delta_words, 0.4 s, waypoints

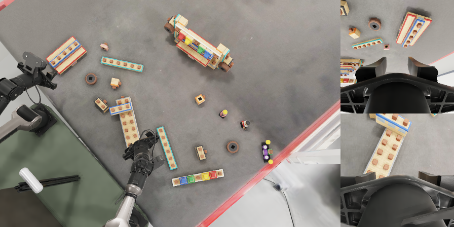R -120 1382 89, -14 84 53, 79 -23 57, 80. L -472 1284 353, 32 79 52, -85 0 53, 45. Camera 1498, 0 99 14, 100 0 0

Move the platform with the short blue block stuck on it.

R left 32 down 5 away 30 tipaway 3 cw 8 tipleft 9 open 1 L right 0
